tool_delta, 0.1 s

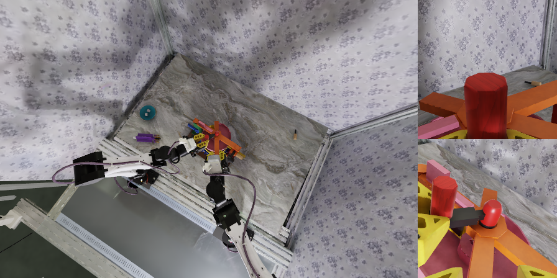R 33 670 92, 0 28 96, 96 -26 8, 28. L -14 703 162, 90 -6 43, 43 0 -90, 17. Camera 942, 0 97 23, 100 0 0

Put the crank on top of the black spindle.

R500500500500500500501 L499499502500499500483
